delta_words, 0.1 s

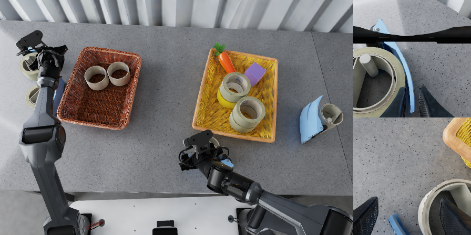R 91 811 232, -23 81 54, 91 -1 41, 64. L -466 787 596, -49 66 58, 75 -2 66, 15. Camera 868, 4 92 40, 100 -4 0

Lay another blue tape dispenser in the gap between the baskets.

R right 1 down 9 near 1 tipleft 1 open 1 L right 2 up 1 away 1 tipaway 0 close 1
